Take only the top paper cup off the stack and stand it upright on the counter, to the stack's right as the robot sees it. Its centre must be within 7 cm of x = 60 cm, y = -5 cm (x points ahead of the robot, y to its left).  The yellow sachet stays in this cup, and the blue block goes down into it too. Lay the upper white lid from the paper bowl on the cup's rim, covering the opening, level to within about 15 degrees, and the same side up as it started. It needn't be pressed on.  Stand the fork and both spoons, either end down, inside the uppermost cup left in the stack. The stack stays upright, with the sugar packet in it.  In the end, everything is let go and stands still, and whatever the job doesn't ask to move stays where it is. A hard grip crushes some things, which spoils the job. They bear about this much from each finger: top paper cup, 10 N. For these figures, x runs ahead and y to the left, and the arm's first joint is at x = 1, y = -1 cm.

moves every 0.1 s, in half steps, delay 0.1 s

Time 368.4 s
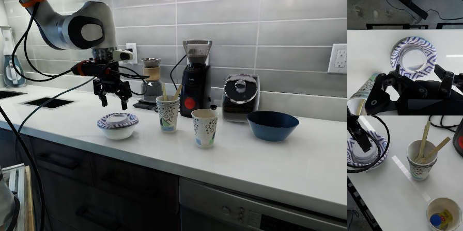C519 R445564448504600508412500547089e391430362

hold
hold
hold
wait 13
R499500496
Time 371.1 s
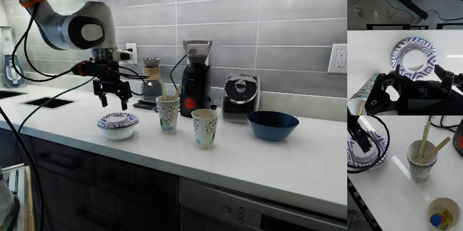C519 R445564447504600508411500547089e391430363

R506572514506500497500
R507570518506500497500
R508562520
R510542518
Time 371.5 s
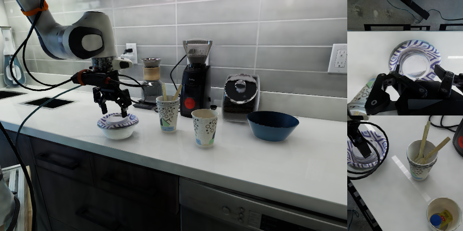C519 R444571446505600508411501546089e395431366

R511526517
R513516516
R513510516
R513510516
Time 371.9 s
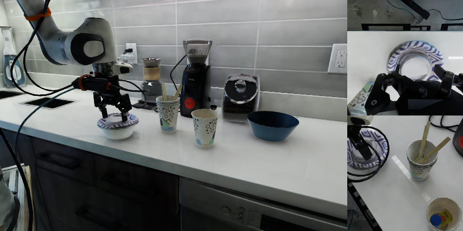C519 R444575447505600508411501546089e398432369

R510510513
R504508510
R503506508
R501502507
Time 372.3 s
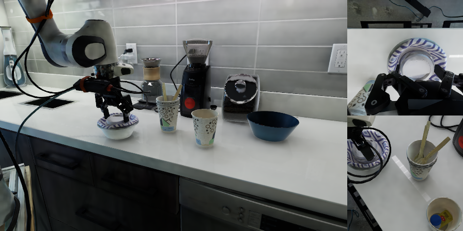C519 R445576448506599510411501546089e399432370

R501498504
hold
hold
hold
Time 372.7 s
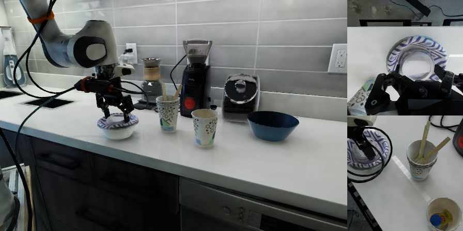C519 R446576449506599510411500546089e400432370

hold
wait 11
R497498497500500500472
R497498497500500500472
R497498497500500500474
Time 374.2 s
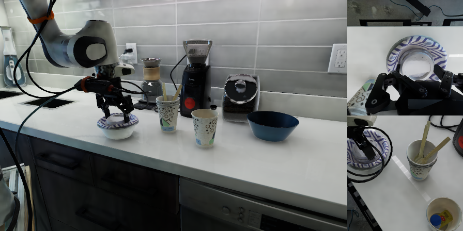C519 R446576449506599510411500546085e400432370

R497500497499500501477
R497500497499500501477
R497500497500500500477
hold
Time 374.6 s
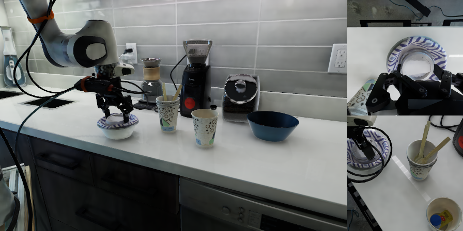C519 R446576449506599510411500546083e400432370

hold
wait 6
R501478501
R501456501
R520418489
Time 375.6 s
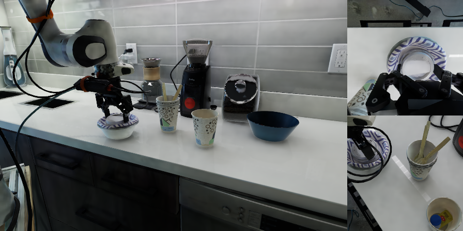C519 R446575449506599510412500547083e398432369

R538388473499500501490
R579384446497504503490
R615394425494510503490
R641424409494514506490
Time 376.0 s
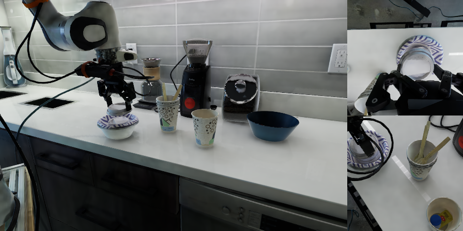C519 R454559443506599509413501550083e391430361

R654450402493516507490
R663470408492516508490
R668480414489516508490
R678482435489516508490
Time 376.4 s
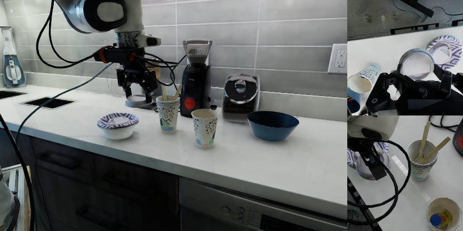C519 R473551429505600508418500558083e391430357

R687482449489514508490
R697480476489512508490
R704480497487510507490
R697482524487508507490
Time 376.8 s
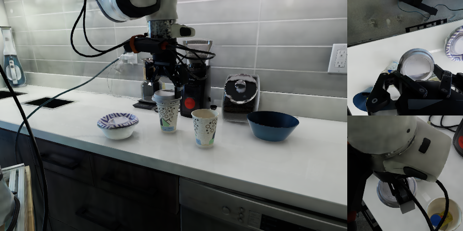C519 R497545421503600505424499565083e402431361

R690488542490504507490
R654500544490502507490
R626508538492502506490
R585518523490500504490
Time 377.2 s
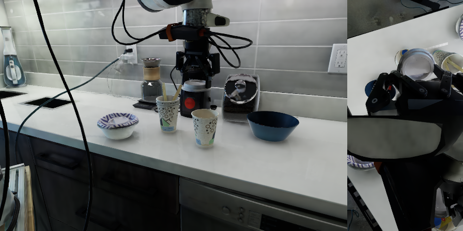C519 R519540426502600503426499568083e417436368

R557520508492500503490
R537520497492500503490
R527518493493500501490
R523518492493500501490
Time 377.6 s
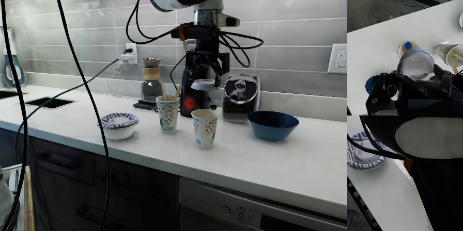C519 R525540429501600503426499568083e424440371

R521518490493500501490
R520518492493500501490
R516514496
R510508499
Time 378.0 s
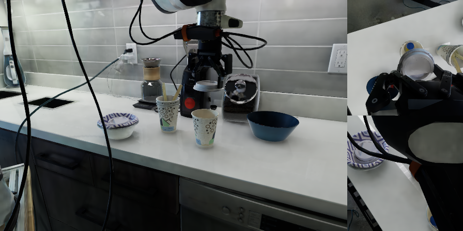C519 R527541428500600500426500567083e425441372

hold
hold
R494494500
R494496500
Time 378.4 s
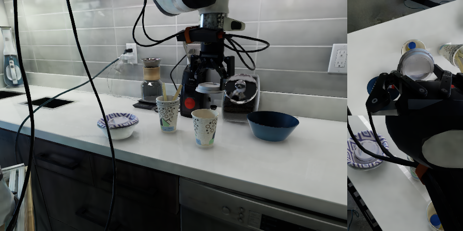C519 R528542428500600499426500568083e427442373

R494498500
R493498499
R493498499
R493498499
R493498499
R494498497
R494498497
R494500497
R496502496
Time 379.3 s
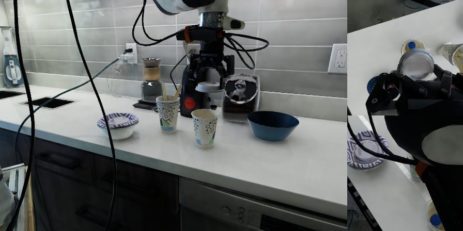C519 R528542428500600499426500568083e427442373

R497502497
hold
hold
hold
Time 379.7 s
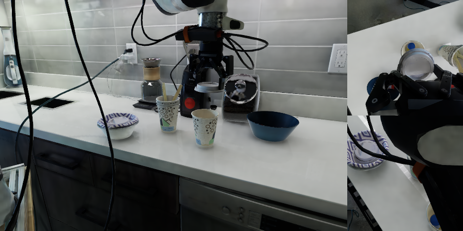C519 R527542427500600499426500568083e426442373

hold
R499514499
R496530496
R492550492503500497490
R492566489
R492570489
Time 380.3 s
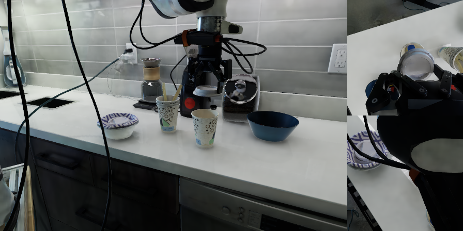C519 R526546426499600499426500568083e426442373

R493568490
R500556494
R506548500
R511532503
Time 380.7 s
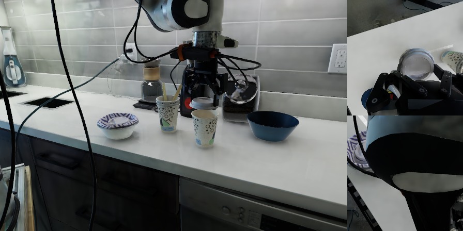C519 R523555424499600499427500568083e426442372

R514520506
R517512506
R517510506
R514510506
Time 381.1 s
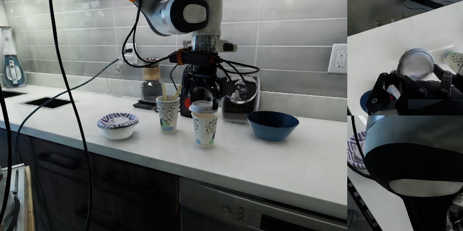C519 R523557424500600499427501568083e427442373

R511508503
R508506503
R506500503
R504498504
